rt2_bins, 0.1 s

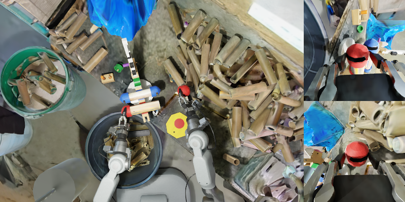R 661 -188 149, 86 14 -50, -23 -75 -62, 67. L 556 137 130, 88 -14 -45, 46 10 88, 67. Camera 518 -3 1321, 8 0 -100, -2 -100 0

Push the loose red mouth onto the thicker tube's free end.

0 129 130 130 131 128 128 189 128 128 128 128 128 128 189
